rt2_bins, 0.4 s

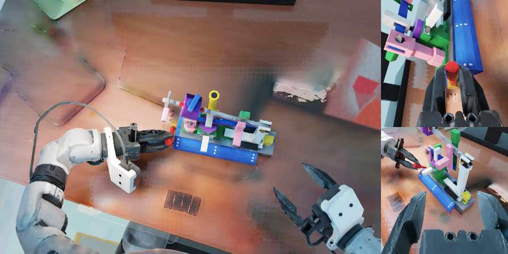R 229 -135 182, 54 77 -34, 82 -58 0, 60. L 265 96 47, 39 -89 -25, -62 -6 -78, 14. Camera 97 3 961, 22 6 -97, 26 -96 0

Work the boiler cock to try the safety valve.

0 128 128 128 128 128 128 70 128 128 128 128 128 128 216
